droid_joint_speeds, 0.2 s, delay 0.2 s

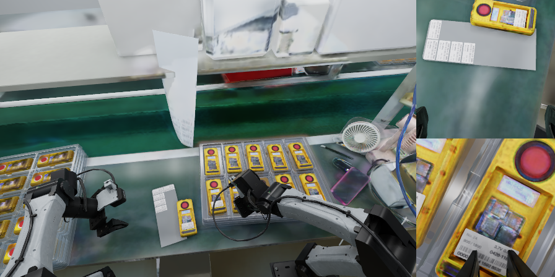R joints 39 74 40 -31 6 10, 234 -142 74, 40 19 -90, 46 -89 2, 23. L joints 17 70 57 -77 38 88, 205 267 167, 18 -58 -79, -95 -32 1, 94. Camera -104 -10 847, 65 -4 -76, -9 -100 -3

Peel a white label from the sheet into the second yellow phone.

[-0.07, -0.14, 0.19, -0.32, -0.05, -0.07, 0.77, 0.00, 0.00, 0.00, 0.00, 0.00, 0.00, 0.04]
